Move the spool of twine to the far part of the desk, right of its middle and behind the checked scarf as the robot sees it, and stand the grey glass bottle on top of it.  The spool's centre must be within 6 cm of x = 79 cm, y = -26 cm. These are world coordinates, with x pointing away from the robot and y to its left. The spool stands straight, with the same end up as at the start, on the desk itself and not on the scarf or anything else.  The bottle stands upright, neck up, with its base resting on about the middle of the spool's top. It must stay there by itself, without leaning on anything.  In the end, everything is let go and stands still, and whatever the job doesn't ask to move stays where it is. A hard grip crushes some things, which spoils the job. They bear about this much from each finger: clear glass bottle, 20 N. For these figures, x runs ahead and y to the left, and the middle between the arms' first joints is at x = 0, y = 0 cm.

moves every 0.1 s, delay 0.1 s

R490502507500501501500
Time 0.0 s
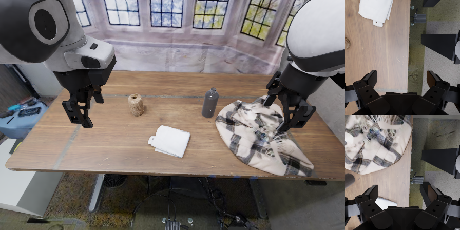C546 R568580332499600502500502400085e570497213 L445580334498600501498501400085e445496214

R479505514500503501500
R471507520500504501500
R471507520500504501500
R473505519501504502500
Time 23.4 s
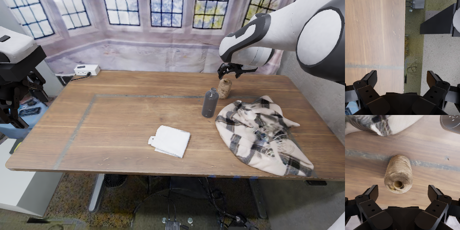C546 R572619439494595531401499483085e571517311 L410575329498600501498501400085e446497214

R482482477
R480486477
R479489476
R479490475
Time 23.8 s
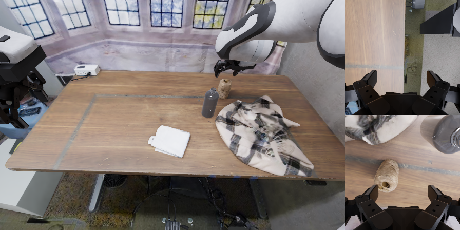C546 R563611430493595531401499483085e568508303 L410575329498600501498501400085e446497214

R480493473
R480495473
R489498484
R492500486
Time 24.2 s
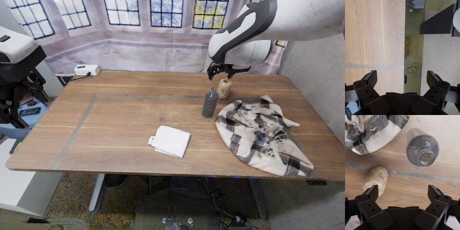C546 R554609420493595531401499483085e566502295 L410575329498600501498501400085e446497214

R493502486
R489501481
R492499488
R497500492
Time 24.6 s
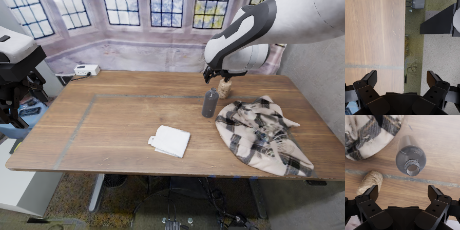C546 R549609415494595531401499483085e565500291 L410575329498600501498501400085e446497214

R498502492
R495502490
R495500491
R498499493
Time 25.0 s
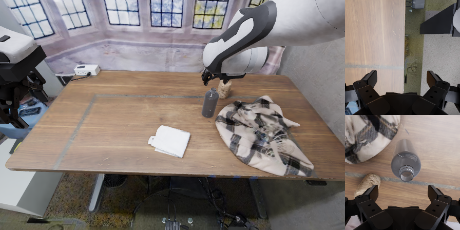C546 R548610412494595531401499483085e564499290 L410575329498600501498501400085e446497214

R498500494500500499500
R497501493
R497501494
R499500496
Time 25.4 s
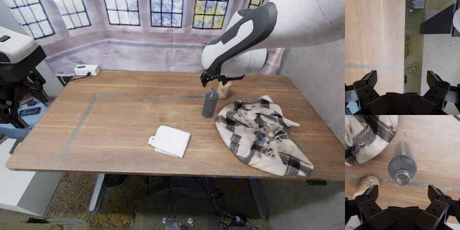C546 R546610409494595531401499483085e564498288 L410575329498600501498501400085e446497214

R502499498
R502499499
R501499499
hold
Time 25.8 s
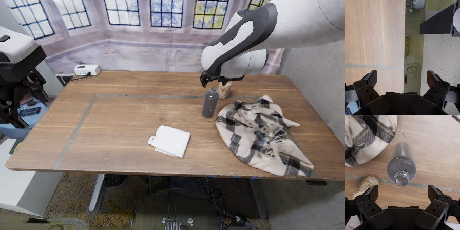C546 R546610409494595531401499483085e564498288 L410575329498600501498501400085e446497214

hold
hold
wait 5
R501503499
R501506499499501499500
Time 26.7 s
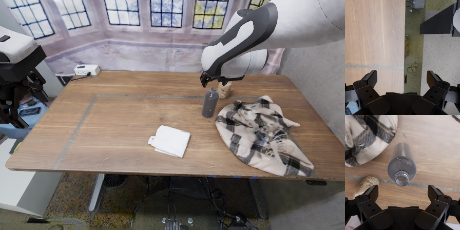C546 R546610409494595531401500483085e564498288 L410575329498600501498501400085e446497214

R501506499
R500506501
R500506501
R500506501
